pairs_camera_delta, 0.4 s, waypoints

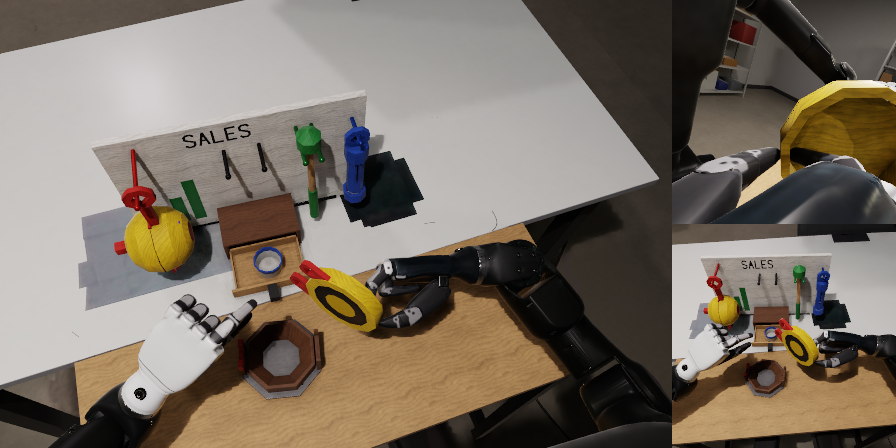R 51 128 712, -55 69 -47, -78 -63 -1, 6, tips -30 93 168, -32 127 174, -32 98 117, -52 101 114, -69 103 109. L -109 109 692, 69 -54 49, 27 -44 -86, 35, tips -7 84 174, -7 139 185, 6 98 122, 25 101 123, 44 103 122. Camera 862, 0 -50 -87

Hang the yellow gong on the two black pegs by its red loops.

R: position x=-4 y=+3 z=-8 rotation rx=-1.4 ry=-2.5 rz=+0.4 grip=-6 thumb thumb_x=+0 thumb_y=+0 thumb_z=+0 | L: position x=+1 y=+1 z=+0 rotation rx=-0.2 ry=+0.4 rz=+0.5 grip=+7 thumb thumb_x=+0 thumb_y=+1 thumb_z=+0 index index_x=+0 index_y=+0 index_z=+0
